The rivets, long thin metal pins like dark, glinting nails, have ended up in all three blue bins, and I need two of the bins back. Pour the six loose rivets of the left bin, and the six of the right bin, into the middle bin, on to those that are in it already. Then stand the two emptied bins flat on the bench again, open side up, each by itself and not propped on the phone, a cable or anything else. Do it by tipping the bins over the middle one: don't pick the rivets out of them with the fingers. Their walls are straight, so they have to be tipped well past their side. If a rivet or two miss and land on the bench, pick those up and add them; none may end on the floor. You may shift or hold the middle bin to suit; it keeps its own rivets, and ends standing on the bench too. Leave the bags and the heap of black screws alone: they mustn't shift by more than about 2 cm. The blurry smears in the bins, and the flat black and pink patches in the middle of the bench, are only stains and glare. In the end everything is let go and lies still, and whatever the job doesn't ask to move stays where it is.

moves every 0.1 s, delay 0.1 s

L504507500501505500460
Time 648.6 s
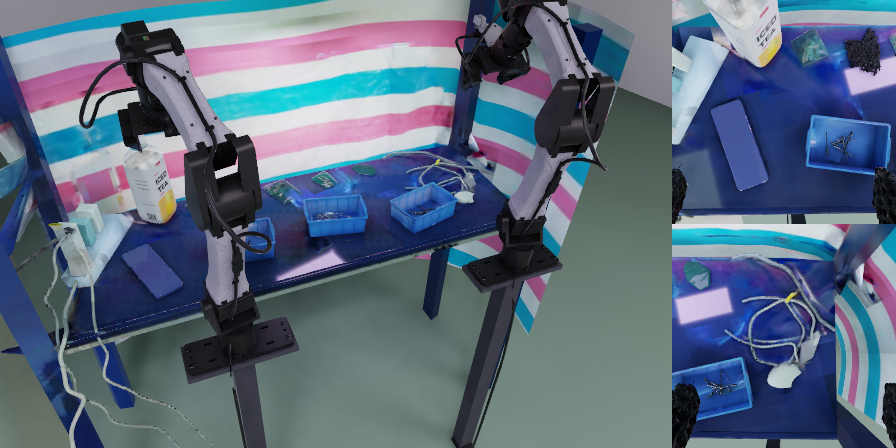C539 R582635546477586546593505536094 L421634480483586549594499535094

L507513500502511499460
L514524500504521498468
L520525501508529498488
L527529503512537498494
L530530506514543498500
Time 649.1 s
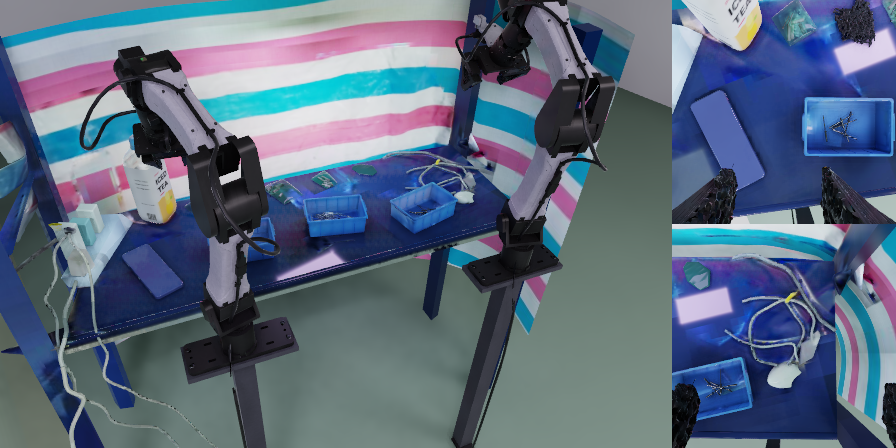C539 R582635546477586546593505536094 L424646477495588548598495520044

L532532508516546498500
L532532509517548498500
L533532508517548497500
L534531507518548497500
L533534506517548496500
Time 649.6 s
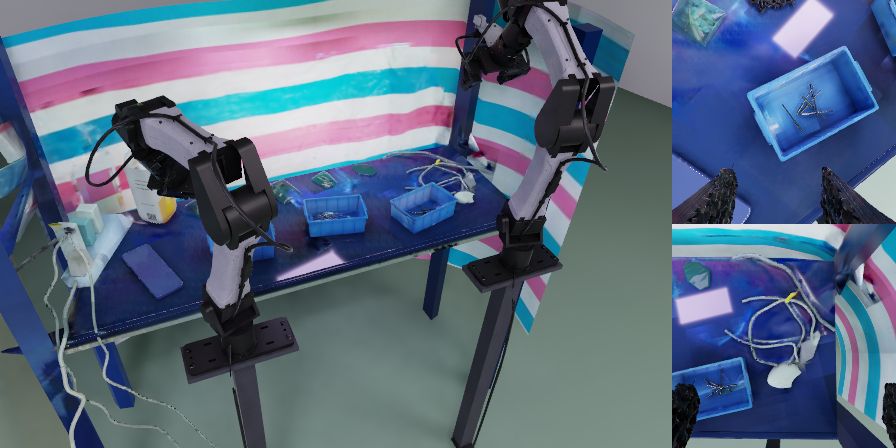C539 R582635546477586546593505536094 L433664476526583550595489470044

L533538505516548495500
L532536503515545494500
L531533502515542494500
L530527501514538494500
L529524501513535494500
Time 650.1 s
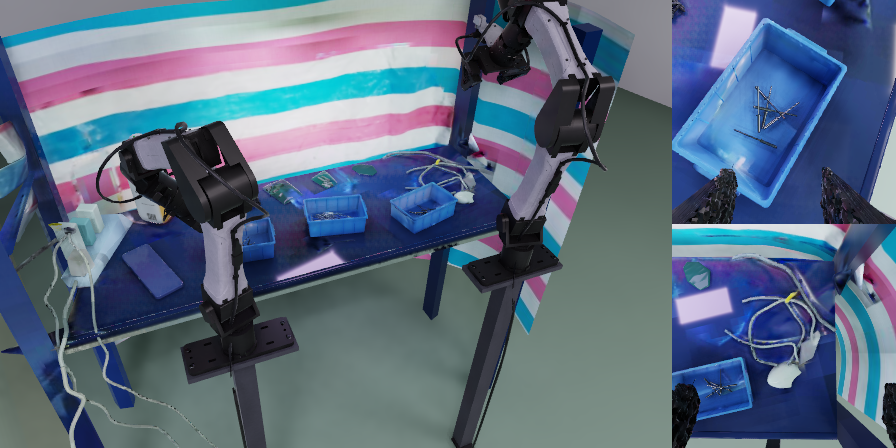C539 R582635546477586546593505536094 L440682475553576537566490426044

L526519501511530493500
L524516499509525493500
L521510498508520493500
L520507497506516493500
L517501497504510492500
